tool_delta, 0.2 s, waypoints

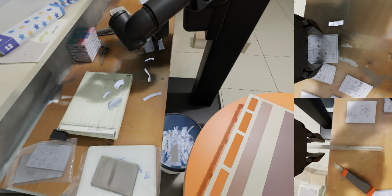R 206 574 1244, -1 100 0, 8 0 100, 39. L 3 595 799, -3 99 16, -21 -16 96, 92. Camera 620, -6 83 56, 100 7 0

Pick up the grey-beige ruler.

R498500500500501500501 L500499499500500500490
